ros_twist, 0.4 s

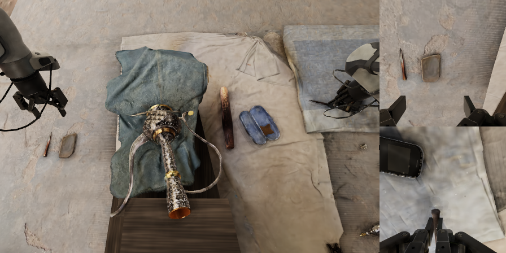R 602 -728 48, 9 20 -98, -94 33 -2, 10. L 507 299 167, -39 -5 -92, 8 -100 2, 85. Camera 165 -211 872, 39 4 -92, 1 -100 -4

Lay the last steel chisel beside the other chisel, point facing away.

right_twist: {linear: {x: -0.016, y: 0.164, z: 0.199}, angular: {x: -0.01, y: 0.01, z: 0.11}}
right_gripper: {position: 0.000}
left_twist: {linear: {x: 0.013, y: -0.082, z: 0.148}, angular: {x: -0.01, y: 0.04, z: 0.71}}
left_gripper: {position: 0.072}
